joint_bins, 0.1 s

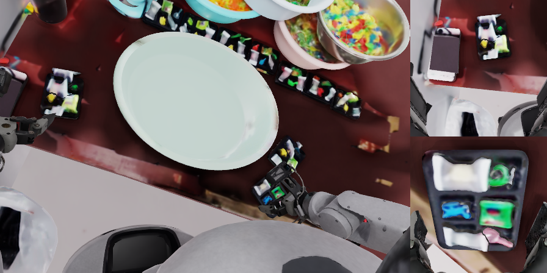R joints 7 2 -60 -127 -30 19 25, 192 -312 14, 27 17 -95, 52 -86 0, 114. L joints 102 -79 -116 -132 55 -24 -67, 379 328 215, 75 -20 -63, -25 -97 1, 121. Camera 145 198 858, 25 -34 -91, -9 -94 33

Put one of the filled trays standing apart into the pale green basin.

128 128 128 128 128 129 127 211 123 129 134 130 133 133 124 255
